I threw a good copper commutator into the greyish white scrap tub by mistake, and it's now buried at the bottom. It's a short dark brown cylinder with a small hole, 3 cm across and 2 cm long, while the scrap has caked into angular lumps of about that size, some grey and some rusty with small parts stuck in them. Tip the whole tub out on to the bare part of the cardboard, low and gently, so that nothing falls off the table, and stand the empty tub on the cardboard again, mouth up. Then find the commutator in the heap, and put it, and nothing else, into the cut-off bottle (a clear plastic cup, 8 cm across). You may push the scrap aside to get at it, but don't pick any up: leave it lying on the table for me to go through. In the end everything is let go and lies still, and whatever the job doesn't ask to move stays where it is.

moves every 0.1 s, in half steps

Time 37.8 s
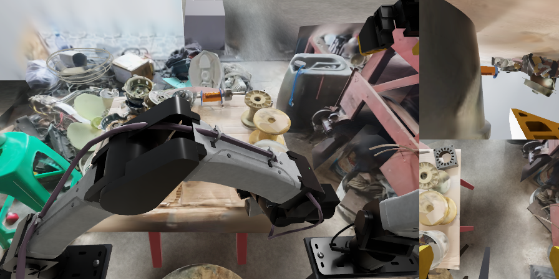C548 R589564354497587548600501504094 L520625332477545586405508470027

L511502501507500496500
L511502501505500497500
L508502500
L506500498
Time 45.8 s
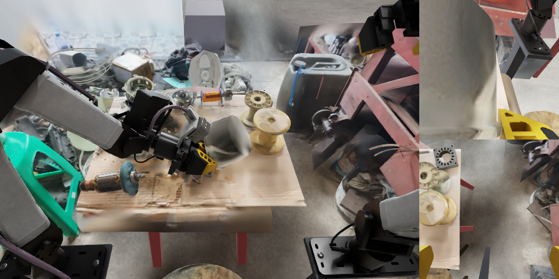C548 R589564354497587548600501504094 L505615326593531482489476404008

L488500462463534469492
L486502462462534473492
L483506461461536479492
L481510461461532487492
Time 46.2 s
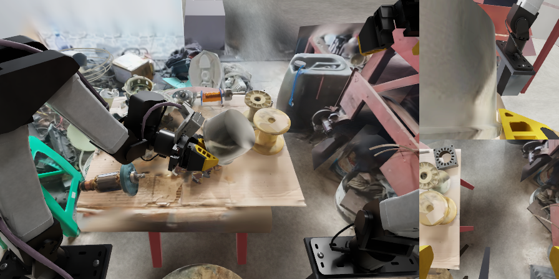C548 R589564354497587548600501504094 L505611326595513472476474406008

L482516463465530493492
L489514466472526497492
L498512469480524501492
L497514472501522496492
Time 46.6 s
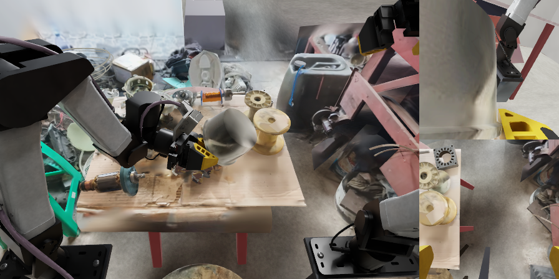C548 R589564354497587548600501504094 L505609325594507467470469410008

L496516478524520488492
L497514480486516502492
L497514480440514522492
L497514480477516506492
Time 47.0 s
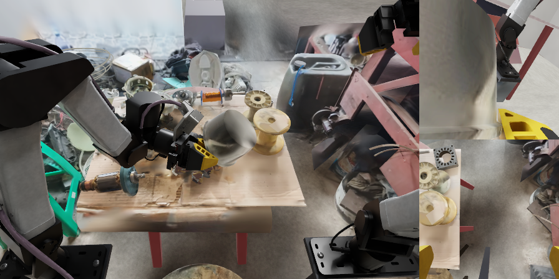C548 R589564354497587548600501504094 L505610325594507467472462412008

L497514480533520483492
L497510480508518492492
L497512480458514513492
L497514480477516506492
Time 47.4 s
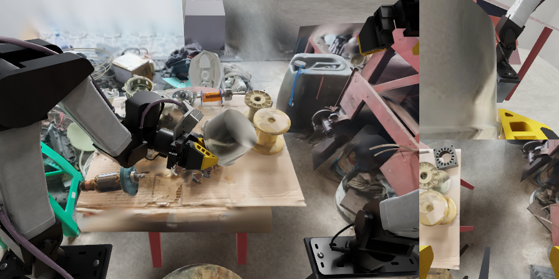C548 R589564354497587548600501504094 L505609325594507467472462412008

L497518480516518492492
L497518480529518486492
L497514480526518487492
L497512480512518491492
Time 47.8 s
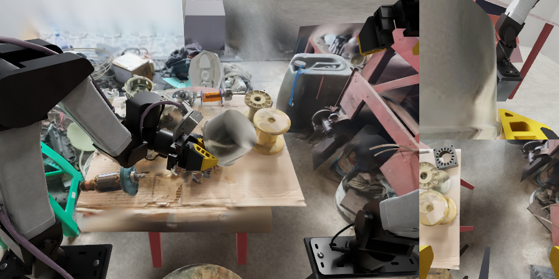C548 R589564354497587548600501504094 L505610325594507466470470410008

L497512480507518494492
L497514480503516495492
L497514480501516496492
L497514482499516498492
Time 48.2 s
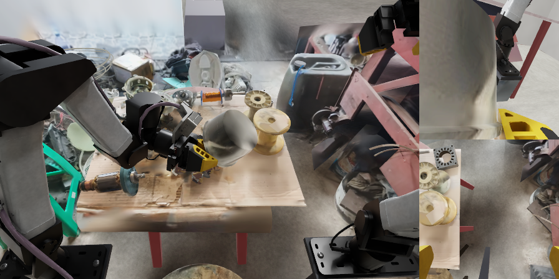C548 R589564354497587548600501504094 L504610324593506464467472410008

L498512486496512501492
L500502494501508498492
hold
hold
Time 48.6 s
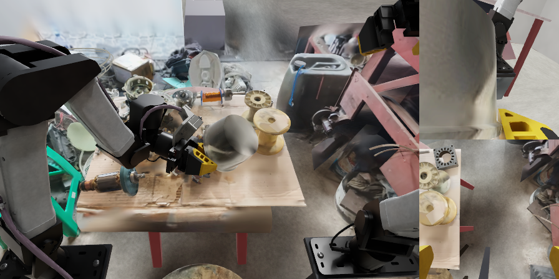C548 R589564354497587548600501504094 L504611322591506459462472412008

hold
hold
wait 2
L503476505507500502492
L507452511513502503492
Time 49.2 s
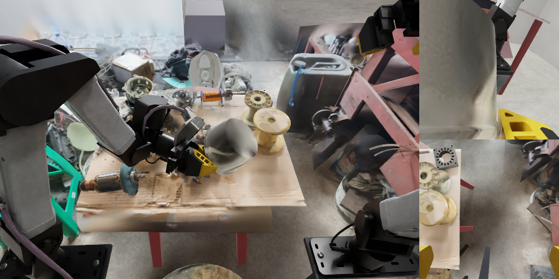C548 R589564354497587548600501504094 L504613322590508458464462415008

L509420502536510511492
L512402497557518518492
L514420496590532518492
L514458505599542523492
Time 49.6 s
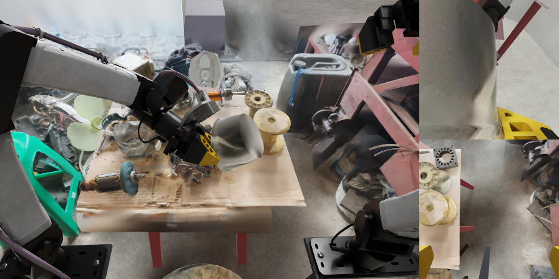C548 R589564354497587548600501504094 L505600319580531449466454418008

L508502514595544537492
L504534522583542548492
L498552525577538556492
L493552529574536559492
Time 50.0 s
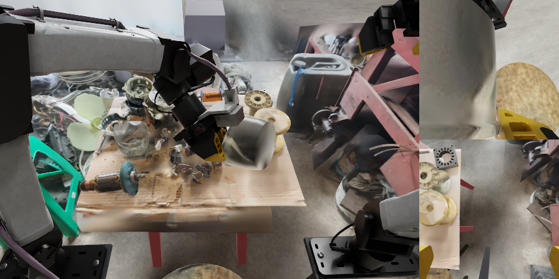C548 R589564354497587548600501504094 L508601319556568452453478415008

L492544531575534557492
L493540537576532554492
L494534539576530552492
L492526541574530553492
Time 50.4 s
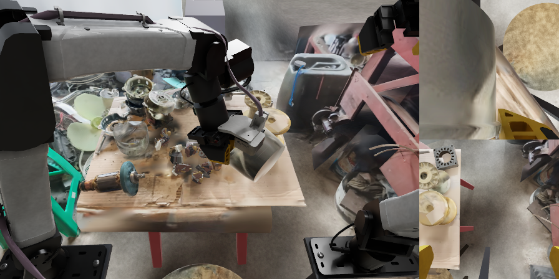C548 R589564354497587548600501504094 L510606320527592473440494421008

L493512545576530552492
L496500547576530552492
L501494549578530552492
L506492552579528549492
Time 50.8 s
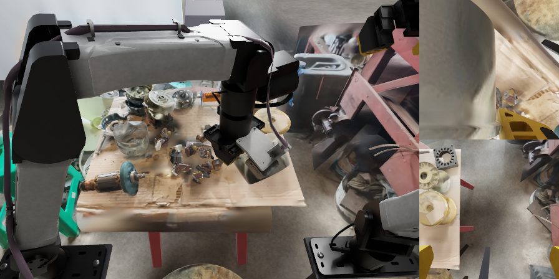C548 R589564354497587548600501504094 L513607322500600505425503434008

L508494552583528546492
L509496551585528546492
L511498549588528543492
L513500550591530540492
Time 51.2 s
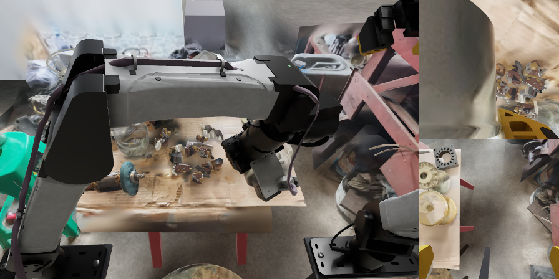C548 R589564354497587548600501504094 L517610324485589542413508451008

L515508550592530536492
L510520545595528537492
L501538541586524537492
L497544536579520533493
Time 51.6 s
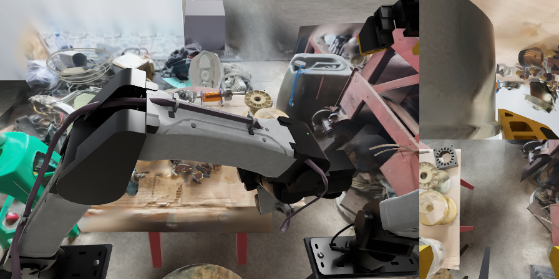C548 R589564354497587548600501504094 L523618328487563576405515471008

L489538530559512528493
L484530525543508522493
L482516519529504515493
L481508513520502513493
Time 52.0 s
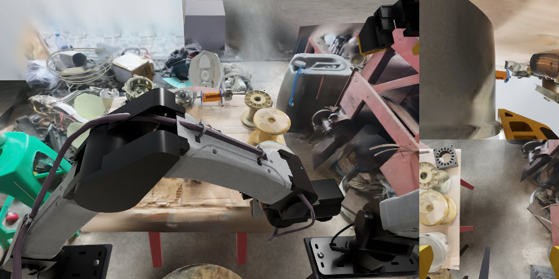C548 R589564354497587548600501504094 L523624330488549586403513479008

L480506511516500512493
L482508509513500511493
L481508507511498510493
L481508507509498510493
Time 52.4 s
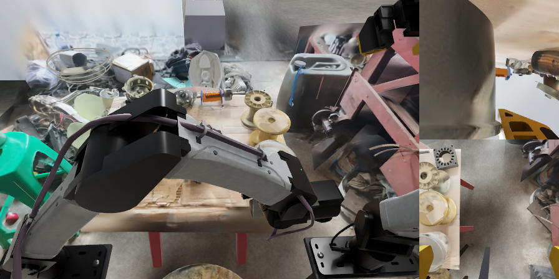C548 R589564354497587548600501504094 L523623331488547587403513479008

L481508507509498510493
L483508507510498508493
L483510507508498508493
L485510506506498507493
